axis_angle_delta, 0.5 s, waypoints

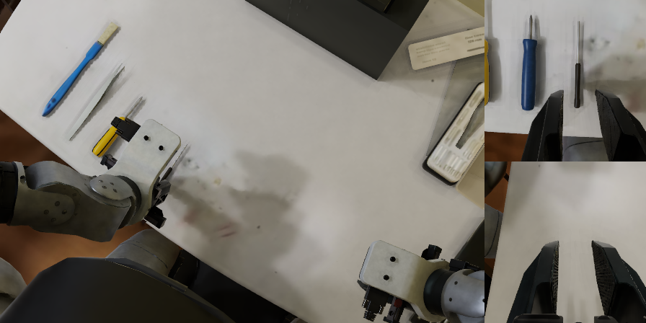R 197 -137 58, -9 56 -82, 99 15 -1, 24. L 168 147 37, 38 -4 -92, -5 -100 2, 24. Camera 111 -10 845, 16 9 -98, 50 -86 0

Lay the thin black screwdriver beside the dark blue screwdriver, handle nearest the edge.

right rotation: -0.71 -0.61 -0.35 0.1; gripper: 2.4
left position: 4.7 4.8 4.2; rotation: -0.08 -1.00 -0.02 4.5; gripper: 4.5
